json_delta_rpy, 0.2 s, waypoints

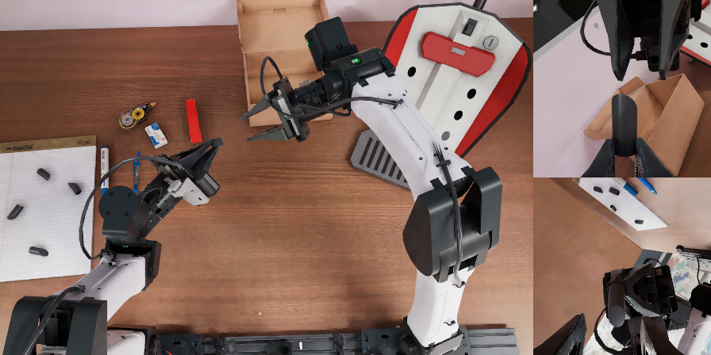R 360 46 239, -18 89 -41, -77 -39 -50, 34. L 334 114 219, 73 -68 4, -51 -58 -64, 12. Camera 18 25 913, 35 -1 -94, -3 -100 0

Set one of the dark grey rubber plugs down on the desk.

{"right": {"position": {"x": -4.4, "y": 3.9, "z": 3.8}, "rotation": {"roll": 1.1, "pitch": 0.7, "yaw": 0.9}}, "left": {"position": {"x": 3.8, "y": 1.7, "z": -4.7}, "rotation": {"roll": 0.5, "pitch": 0.0, "yaw": 1.5}, "grip": 0.06}}
